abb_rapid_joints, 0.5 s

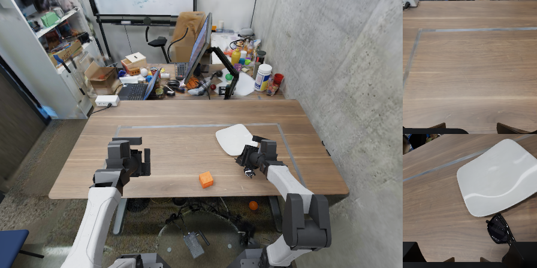R joints -4 95 60 -7 -23 14, 421 -205 102, 71 33 -62, 5 -90 -43, 36. L joints -1 71 71 -42 1 1, 330 244 222, 73 -2 -68, -3 -100 0, 74. Camera -65 18 888, 65 -4 -76, -4 -100 1
T_ROB_R: MoveAbsJ [-4.1,94.9,60.0,-7.4,-22.7,14.2], vmax, fine, tool0;
T_ROB_R: g_MoveTo 36.2;
T_ROB_L: MoveAbsJ [-0.5,71.5,70.6,-42.1,0.9,0.5], vmax, fine, tool0;
T_ROB_L: g_MoveTo 74.0;

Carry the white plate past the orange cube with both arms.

T_ROB_R: MoveAbsJ [-24.1,125.4,90.4,-10.7,-51.1,28.8], vmax, fine, tool0;
T_ROB_R: g_MoveTo 35.9;
